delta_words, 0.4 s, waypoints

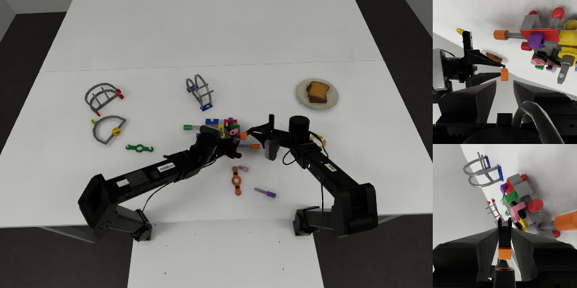R 121 802 501, -82 32 47, 8 88 -46, 17. L 49 776 443, 68 42 60, -74 37 57, 26. Camera 908, -2 87 49, 100 2 0

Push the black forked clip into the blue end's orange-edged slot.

R left 7 up 1 near 4 tipaway 2 ccw 2 tipleft 1 close 17 L right 6 down 3 away 5 tipaway 0 close 1
